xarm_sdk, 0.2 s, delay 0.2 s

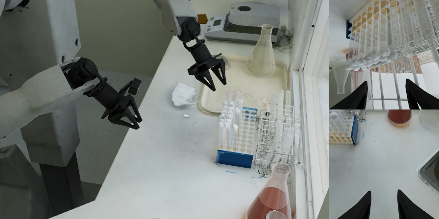R 441 -259 243, 71 -1 -70, -1 -100 0, 33. L 649 26 218, 59 -40 -70, 64 76 11, 49. Base. Camera 718 -1150 994, -17 78 -60, 98 21 0
right.set_servo_cartesian([440.8, -259.4, 243.3, 179.8, -45.6, -0.2])
right.set_gripper_position(314)
left.set_servo_cartesian([648.9, 25.9, 218.0, 171.4, 45.0, 134.0])
left.set_gripper_position(465)
base.move(0.0, 0.0, 0.0)

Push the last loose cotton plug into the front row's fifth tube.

right.set_servo_cartesian([441.0, -259.5, 243.4, 179.7, -45.7, -0.2])
right.set_gripper_position(322)
left.set_servo_cartesian([650.6, 28.3, 219.1, 171.2, 45.1, 134.2])
left.set_gripper_position(476)
base.move(-0.1, 0.2, 0.0)
